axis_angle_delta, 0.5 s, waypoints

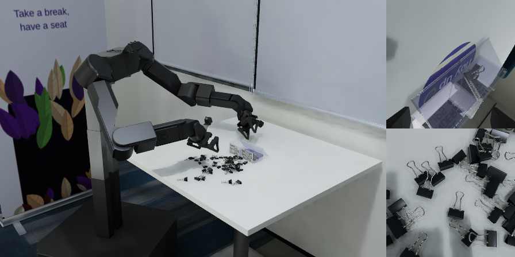R 469 -42 83, 29 55 -78, 93 -34 10, 99. L 598 264 58, 40 -72 -56, 62 -24 75, 60. Camera 987 -1670 802, -32 88 -34, 94 34 0

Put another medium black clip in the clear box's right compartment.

right position: 0.3 -12.8 -1.0; rotation: -0.88 0.43 0.19 25.1
left gripper: 6.1
